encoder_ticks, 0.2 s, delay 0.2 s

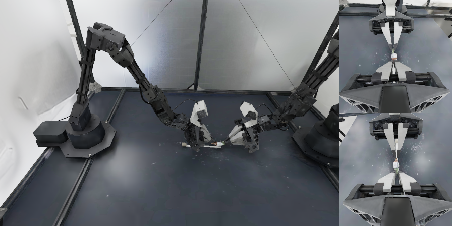R joints -5 13 60 -7 -39 5, 6 -98 26, -3 81 -58, 100 1 -5, 5. L joints 2 24 36 8 -29 -6, 5 -27 32, -3 -85 -52, -100 1 4, 2. Camera -492 120 552, 79 3 -61, 4 -100 0
1988,2191,2732,1968,1606,2102,5,2075,2317,2458,2137,1720,1979,2

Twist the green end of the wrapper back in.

1963,2208,2731,1904,1585,2160,0,2063,2335,2456,2084,1706,2037,0
